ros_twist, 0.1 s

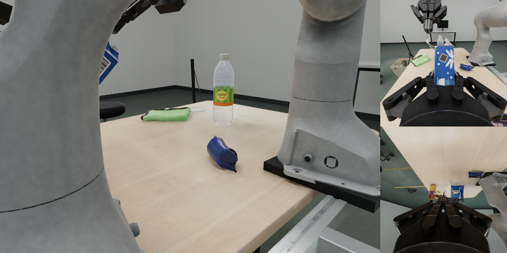R 385 -18 300, 4 72 -70, -100 4 -1, 1. L 335 104 196, -3 -93 -37, -100 3 0, 47. Camera -239 281 256, 74 -61 -29, -64 -77 -1

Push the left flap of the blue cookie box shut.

right_twist: {linear: {x: 0.037, y: 0.063, z: -0.061}, angular: {x: -0.01, y: -0.02, z: -0.02}}
right_gripper: {position: 0.000}
left_twist: {linear: {x: 0.000, y: 0.000, z: 0.000}, angular: {x: 0.00, y: 0.00, z: 0.00}}
left_gripper: {position: 0.047}
